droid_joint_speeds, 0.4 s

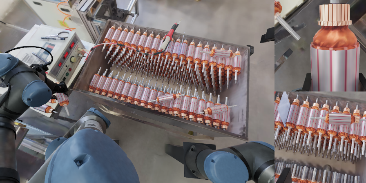R joints -73 -53 -112 -76 81 15, 373 -375 484, 51 -2 -86, -3 -100 1, 88. L joints -36 -64 -143 -63 91 20, 259 438 162, -1 1 -100, 56 -83 -1, 48. Camera 82 -8 793, 34 7 -94, 8 -100 -4

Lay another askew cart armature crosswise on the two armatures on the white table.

[0.00, 0.00, 0.00, 0.00, 0.00, 0.00, 0.00, 0.42, -0.53, 0.11, 0.58, 0.08, 1.33, 0.91]
